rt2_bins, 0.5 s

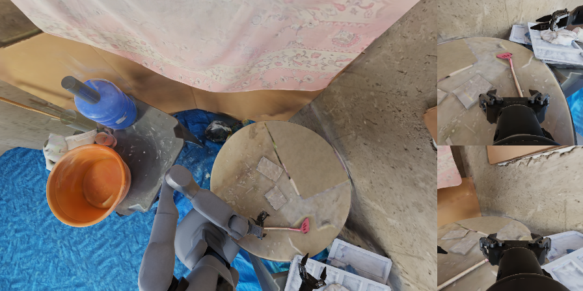R 378 -371 216, 96 4 -27, 3 -100 -5, 102. L 353 -122 114, 30 -62 -73, -90 -43 0, 99. Camera 385 260 1198, 13 11 -98, 63 -77 -1

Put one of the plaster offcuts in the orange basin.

0 128 128 128 128 128 128 0 176 139 126 143 134 56 0
